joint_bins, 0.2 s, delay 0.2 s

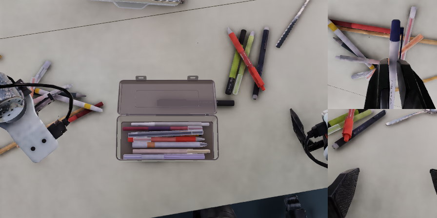R joints 12 -35 -23 0 17 15 37, 275 -320 35, 89 13 -44, 22 -97 15, 82. L joints -82 59 -77 33 4 -46 -81, 313 194 89, -1 1 -100, -49 87 1, 9. Camera 142 -15 844, 20 -3 -98, -15 -99 0

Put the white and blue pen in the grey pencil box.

128 128 128 128 128 128 128 255 109 76 117 106 114 248 119 0
